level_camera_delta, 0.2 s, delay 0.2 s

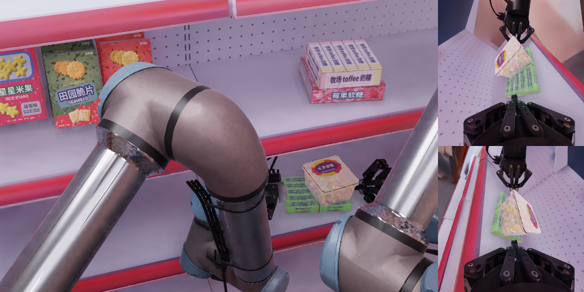R 327 936 1002, -63 53 57, -4 -76 65, 1. L 134 930 983, 49 54 68, 10 74 -66, 0. Camera 661, 0 63 78, 100 0 0

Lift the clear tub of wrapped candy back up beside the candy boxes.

R518480522497474513499 L528485479491484472501
